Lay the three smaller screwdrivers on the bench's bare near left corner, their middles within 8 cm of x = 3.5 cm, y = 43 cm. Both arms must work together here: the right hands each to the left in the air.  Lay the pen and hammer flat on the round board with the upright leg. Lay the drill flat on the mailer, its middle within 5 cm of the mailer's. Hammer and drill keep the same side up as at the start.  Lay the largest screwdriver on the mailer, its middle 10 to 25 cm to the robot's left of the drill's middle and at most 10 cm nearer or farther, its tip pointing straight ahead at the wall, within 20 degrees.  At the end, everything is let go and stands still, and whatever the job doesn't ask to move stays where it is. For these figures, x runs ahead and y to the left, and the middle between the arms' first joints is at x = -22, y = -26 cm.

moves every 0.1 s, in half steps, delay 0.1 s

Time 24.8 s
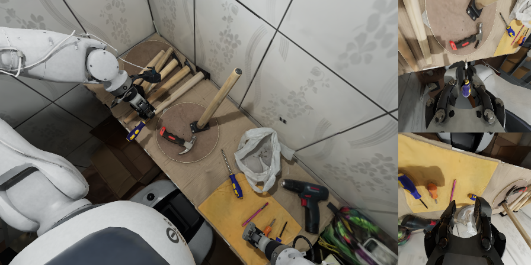C574 R543681212475595520421468552043e561576134 L453666318537590476569456443005e396551293

R580534436481502477500 L402510604516502518496
R580534436481500477500 L404514603514504520496
R575532439482502478500 L405516602513504518496
R571532445483502480500 L404520603514504517496
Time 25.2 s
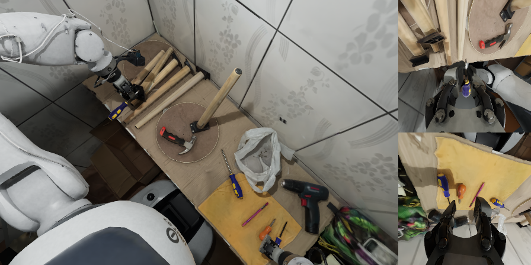C574 R559688200492599508417489555043e560573135 L435668338525595484571471436005e397553295

R549528458489502488500 L404524603516504518496
R532526470493500493500 L405526602514502520496
R514514485 L407530601513504518496
R503506493 L409534599513504518496
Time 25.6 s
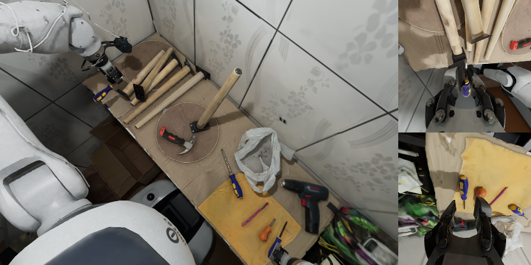C574 R568693193500600501417500556043e561573136 L416672359513599494571486431005e397560302

L410544598513504518496
L413548599513504518496
L419562590512504516496
L424572583512504516496
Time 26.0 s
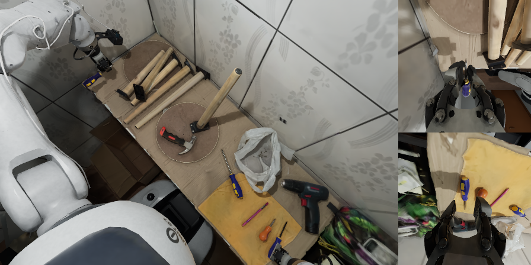C574 R569693192500600501417500556043e561573137 L399681378501600502569501428005e398574311

L447570553506502513496
L465562530503500508496
L484536512
L488514504
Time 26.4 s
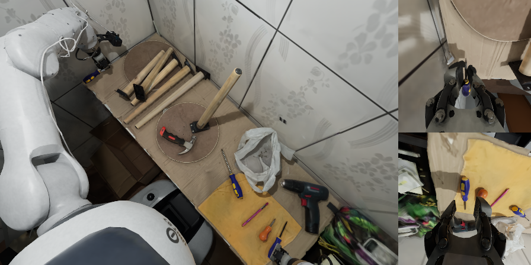C574 R569693192500600501417500556043e561573137 L391693388494600507567509427005e401588317

L495500503
L497498502
hold
hold
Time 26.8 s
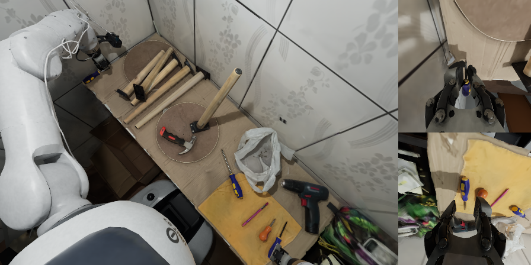C574 R569693192500600501417500556043e561573137 L390694388494600507567509427005e402590317

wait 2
R501520502 L497514500
R501542502 L498532501
R502552499 L499540498
R499552498 L499538498
R499542498 L502530499
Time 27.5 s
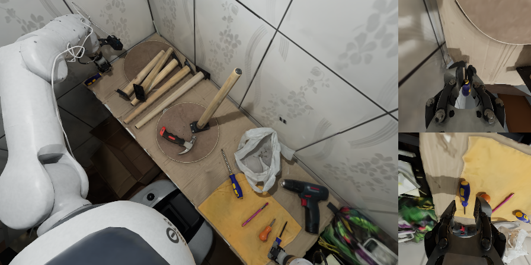C574 R569701192501600501417500556043e564577140 L390700388494600507568509427005e403594318

R499534498 L502526499
R503526500 L503520500
R503520500 L502518499
R503510500 L502510499
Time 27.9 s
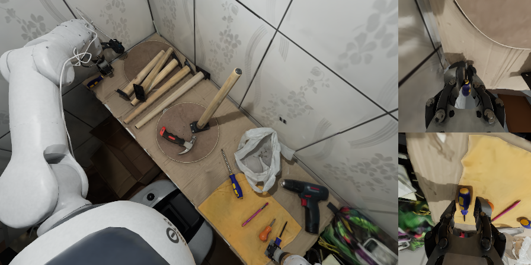C574 R568707192500600501417500556043e567581143 L390704388494600507568509427005e404598319

R503504500 L502504499
R504500502 L503502500
R504500502 L504502499
L504500499
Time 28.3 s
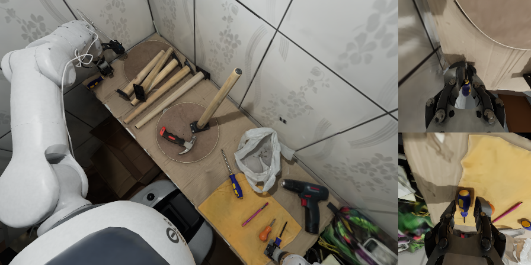C574 R568708192500600500417500556043e567582143 L389705388493600507568510427005e404599319

L506500501
hold
hold
hold
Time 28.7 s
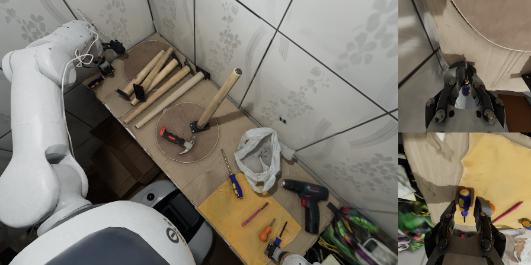C574 R569708192500600501417500556043e567582143 L390705388494600507568509427005e404599319

hold
R500500500500502500460 L499500498500500500516
R500500500500502500460 L500500500500500500516
R499500498500500500471 L500500500500500500513
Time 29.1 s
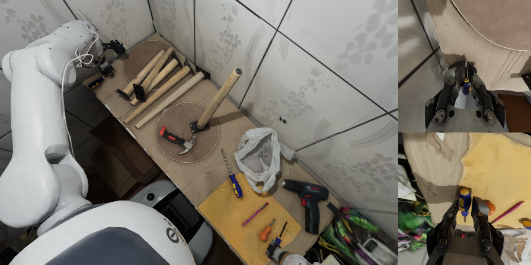C574 R569708192501600500417500556029e567582143 L390705388494600507567509427012e404599319

R499500498500500500474
R500500500500500500474
R498500501500500500474
hold
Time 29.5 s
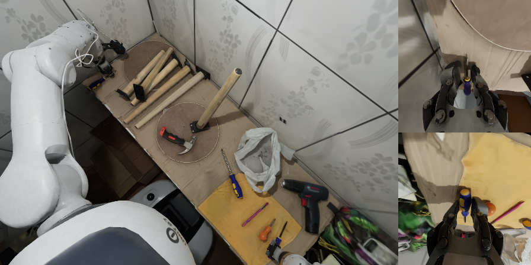C574 R569708192501600501417500557027e567582143 L390705388494600507568509427019e404599319

R499490498 L500486500
R499480498 L500474500
R497468502 L504454495
R495462506502500503490 L508442487499498498500
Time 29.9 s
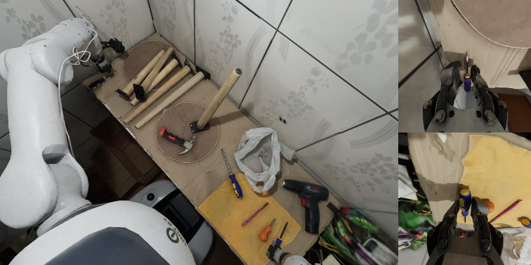C574 R569706192501600500417500556027e566581142 L390702388493600507567510426019e403595318

R486454515505500507490 L530430459496496491500
R478448521507500507490 L544426434495496486500
R458442535511500512490 L562432411492494481500
R442440546513500515490 L571436403489494481500
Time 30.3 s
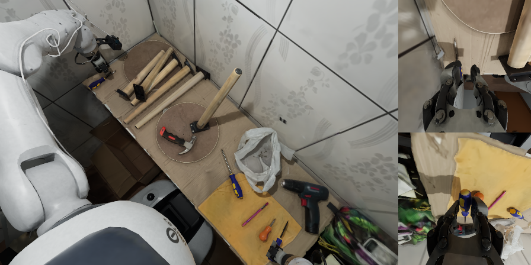C574 R564697195495600504418494557027e563577138 L395689378498600503570503428019e397579313

R435446556517498517490 L576444399488494479500
R429454558518498519490 L573452399488494479500
R424460559518500522490 L575458398486492480500
R421464558518500522490 L578462400486492480500
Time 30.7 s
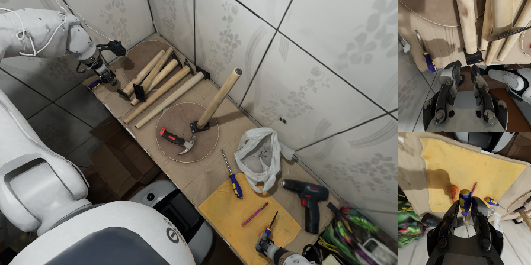C574 R551687206482597515420477555027e561576134 L410678358513599494572487432019e394564303

R420470560518498522490 L583466399486494480500
R420472560518498522490 L586468400484494482500
R419476558518498522490 L588470403484494482500
R416476558516498523490 L589474405483494480500e487480472
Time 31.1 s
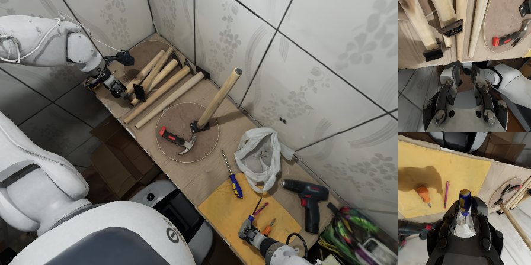C574 R535680218468591527425458551027e563579135 L427672338526595485573470439019e394555296

R416478558516498523490 L593476407483494480500e487486478
R419480558518498522490e521524537 L596476407483496480500
R417482556516498523490 L600478409486496480500
R415482556516498523490 L601480411484496482500
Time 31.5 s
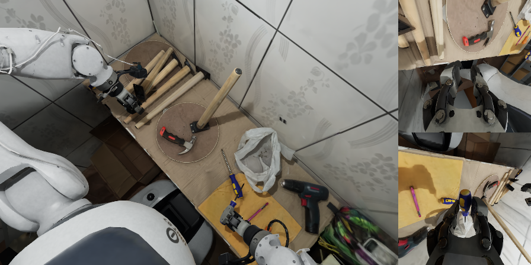C574 R519675231454580538433440544027e567583142 L446667319540588475571453447019e392552292

R416482558514498520490 L601482411486498483500
R416482558513498518490 L604484411486498483500
R423482557512498516490 L604488411487498485500
R433482555509498513490 L604490411485498486500
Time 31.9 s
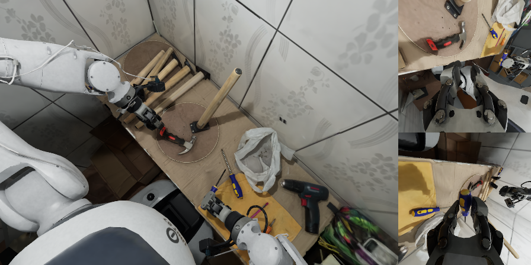C574 R502671243444569546442427537027e570586153 L467664302551580469566440455019e392554293

R453486544506498508490 L604490409486500488500
R467490533 L603490410490500490500
R484496519 L599492408493502493500
R495498506 L593494407494502495500
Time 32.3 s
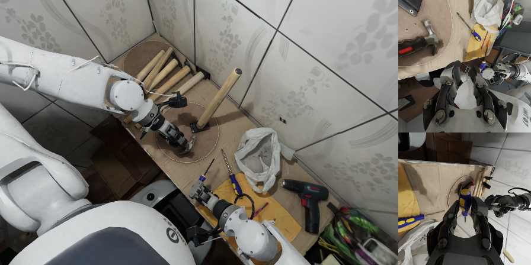C574 R494669251440564548446423534027e571588164 L488662286558573465562432461019e396559301

L570496423495502496500
L549500441
L524502471
L505502487
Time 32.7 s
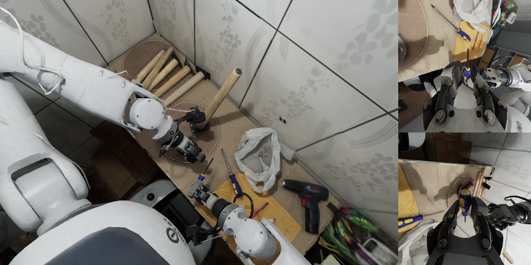C574 R493669251440564548446423534027e571588164 L501661273560571463560429463020e407561306

hold
hold
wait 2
L513514491500500500514
L526530484500500500514
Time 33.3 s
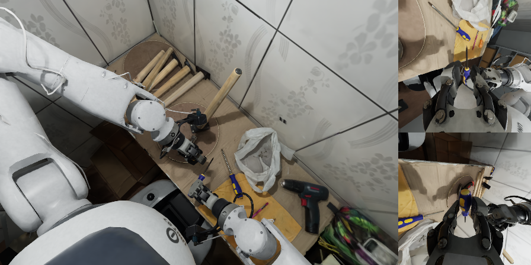C574 R493669251440564548446423534027e571588164 L502662272560571463560430462022e409562307

L527534483498502501509
L523530484
L519522489
L515518490
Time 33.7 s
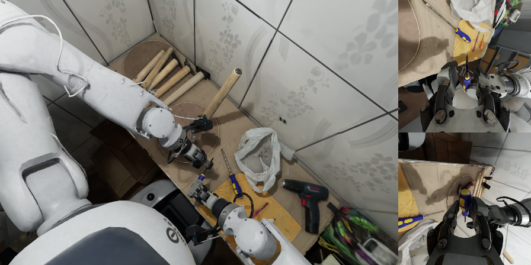C574 R493669251440564548446423534027e571588164 L507668269559571462560430462033e418564309

L509508496
L504502499
hold
hold
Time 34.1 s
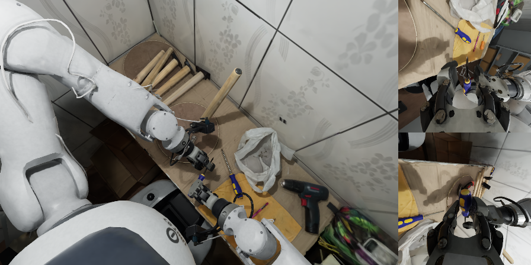C574 R493669251440564548446423534027e571588164 L508669268559571462560430462033e421565310

hold
L503500500502500499467
L501500502500500500467
L500500500500500500480
hold
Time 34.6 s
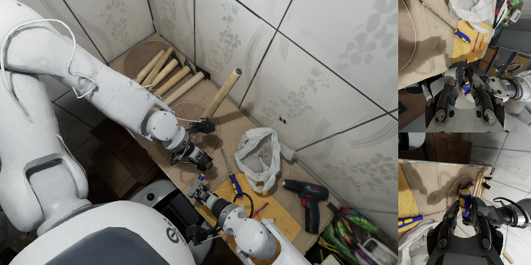C574 R493669251440564548446423534028e571588165 L509669268559571462560430462005e422565310

hold
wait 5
R500500500500500500517
R500500500500500500517
R500500500500500500514
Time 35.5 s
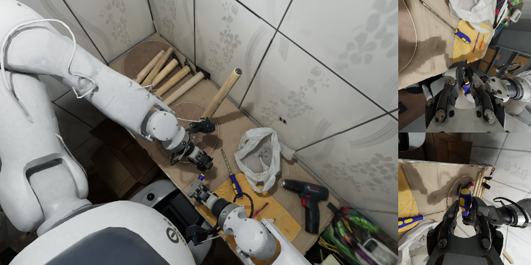C574 R493669251440564548446423534034e571588165 L508670268559571463560430462005e422565310

L502496496
L502496496
L503496498
L502496499
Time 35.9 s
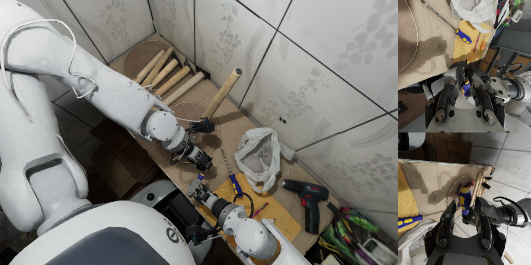C574 R493669251440564548446423534042e571588164 L508670268559572463561430462005e422565310

R507494495
R513486491
R520480483
R524476478
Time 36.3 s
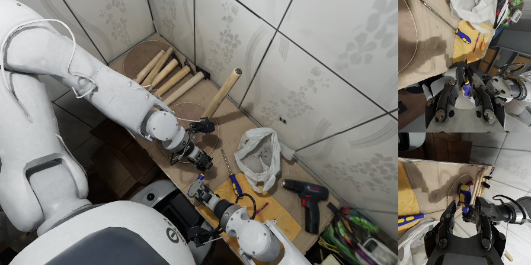C574 R495667250440564548446423534042e571587161 L508669268559571462560430462005e421565310

R544490469494502495500 L478496513
R559506463490502490500 L454492528
R576522455484502482500 L418492554502498503496
R589532449478504476500 L396488567506498505496
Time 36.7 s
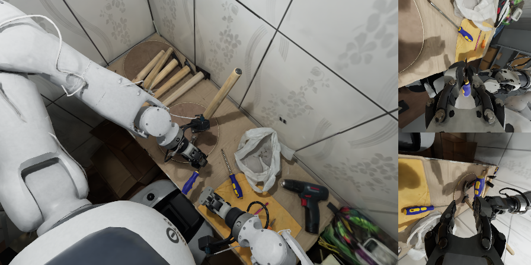C574 R505666243444570544442429539042e569585151 L501668272558572462560430461005e413564308

R594536450477506475500 L388490577509498509496
R594538450477506475500 L388492580510500510496
R593540448476506473500 L387496586513500511496
R593540448475506471500 L386500591516500513496
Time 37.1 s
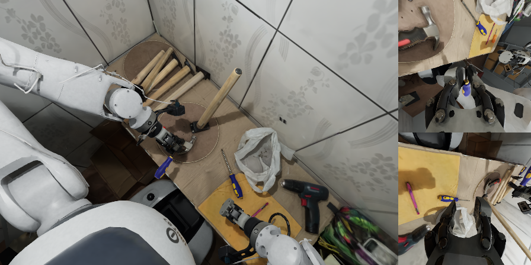C574 R524674232459585533432448551042e567581145 L479667285553577464563436456005e395558299

R593540448475506471500 L388504594519500516496
R593540448475506471500 L389506596518500519496
R594540445475506471500 L392508599518502519496
R594540445476506473500e499492516 L393512601518504519496
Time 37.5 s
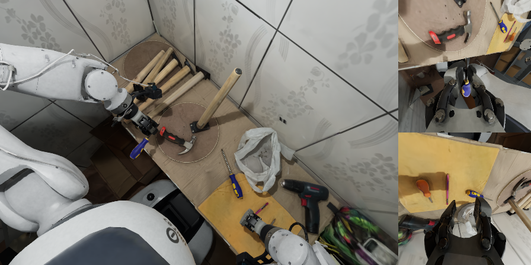C574 R543683222480596518426473562042e565577146 L456667303543586472568449447005e392551290

R588540447477506475500e502496516 L397514603518504522496
R580542450478506476500 L398516605518504522496
R557536462484504484500 L402520607518504522496
R540532474490502490500 L405524607518504522496
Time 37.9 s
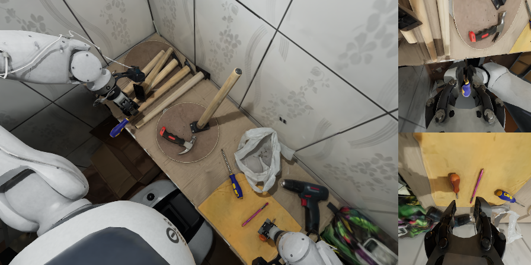C574 R560690212497600503426496567042e565576149 L436670323530594482571466438005e393550290

R520518486497500495500 L408526609516504523496
R504508492 L411526610516504523496
L415530612515506521496
L419532614515506521496
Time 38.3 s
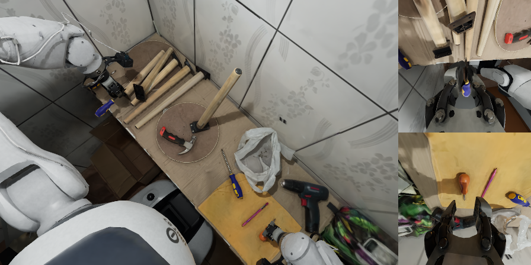C574 R564693210501600501426500567042e566576151 L419675345514599493572485432005e395556297

L424538613514506520496
L428542613514506520496
L433554609513504518496
L439562607510504517496
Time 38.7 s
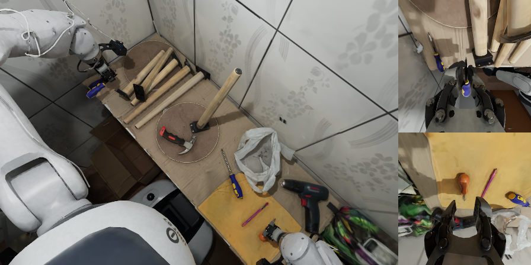C574 R564693210501600501426500567042e566576151 L404683367501600503569501428005e396568306

L457562575505502511496
L472558547505500507496
L485536520
L492514506
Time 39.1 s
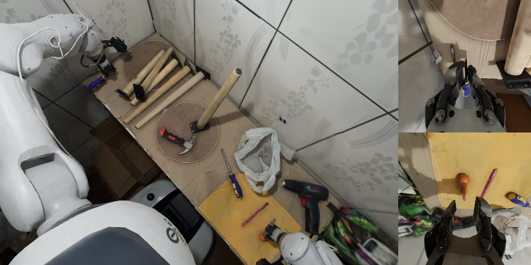C574 R564694209501600501426500567042e566576151 L397694381494600507568509427005e397582314

hold
hold
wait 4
R500520497 L501516502
R501542494 L501532502
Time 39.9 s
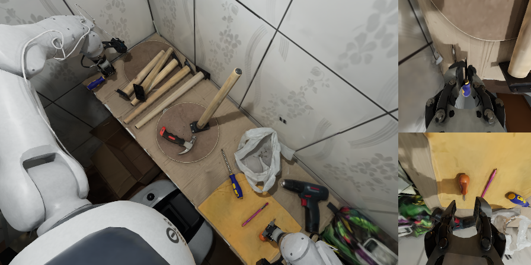C574 R564694210501600501426500567042e566577151 L397695381494600507568509427005e398584315

R500554493 L498538497
R499554496 L496538498
R499542498 L496532498
R500532500 L496526498
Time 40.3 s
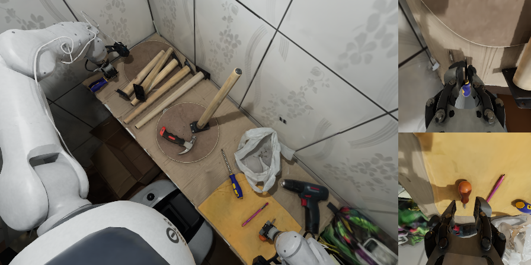C574 R564704209501600501426500567042e569582154 L397702381494600507568510427005e400588316

R501524502 L499520498
R501522502 L500516500
R501512502 L502510499
hold
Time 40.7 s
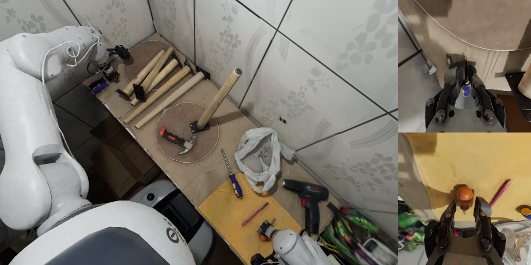C574 R564708209500600501426500567042e570585156 L396705381494600507568510427005e401591317

hold
hold
R501500502500498500460 L502500499500500500516
R500500500500498500460 L500500500500500500516
